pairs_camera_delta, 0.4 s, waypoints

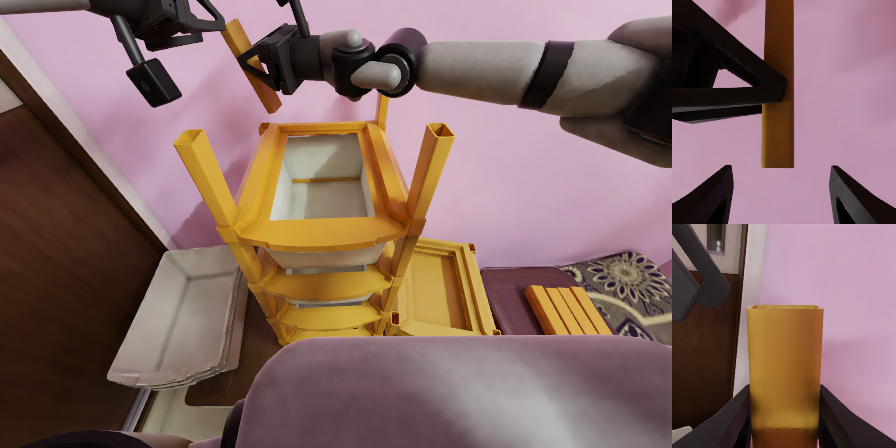R -141 -274 391, -93 -22 28, 34 -79 51, 32. L -183 -276 332, 46 -30 84, -88 -4 47, 49. Base. Camera 721, -1 -69 -72

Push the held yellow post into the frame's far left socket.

R: position x=+0 y=+0 z=+0 grip=-11 | L: position x=+12 y=-15 z=+3 rotation rx=+1.7 ry=+0.7 rz=+0.8 grip=+1 | base forward=+0 left=+0 turn_left=+0.0
